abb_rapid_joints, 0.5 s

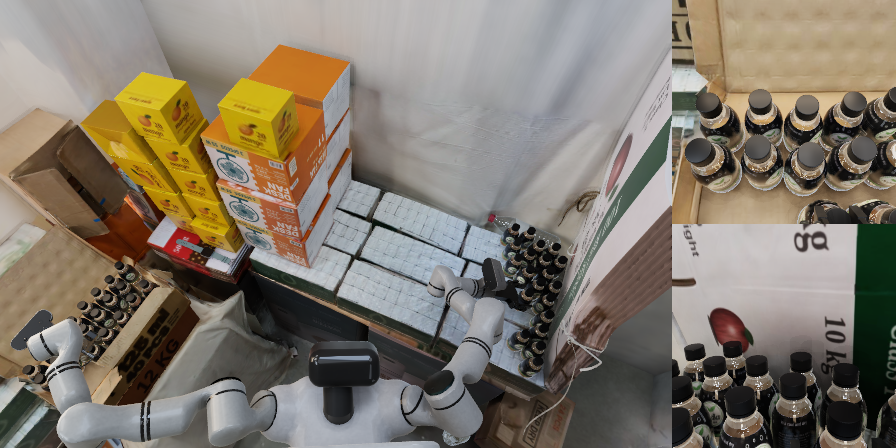R joints 47 81 -147 -58 25 98 127, 349 -597 66, 0 -92 -40, -100 0 0, 63. L joints 23 -29 80 67 80 69 -208, 196 698 179, 23 34 -91, 87 -50 3, 24. Camera -141 -12 1303, 54 1 -84, -3 -100 -2
T_ROB_R: MoveAbsJ [47.3,81.4,-146.6,-57.6,24.8,98.1,126.7], vmax, fine, tool0;
T_ROB_R: g_MoveTo 62.7;
T_ROB_L: MoveAbsJ [22.7,-29.4,80.1,67.0,80.4,68.5,-207.6], vmax, fine, tool0;
T_ROB_L: g_MoveTo 24.0;

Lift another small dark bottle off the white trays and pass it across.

T_ROB_R: MoveAbsJ [46.7,81.2,-146.9,-58.5,24.4,98.0,127.0], vmax, fine, tool0;
T_ROB_R: g_MoveTo 0.0;
T_ROB_L: MoveAbsJ [22.6,-29.9,80.1,67.0,80.5,68.4,-207.5], vmax, fine, tool0;
T_ROB_L: g_MoveTo 45.9;
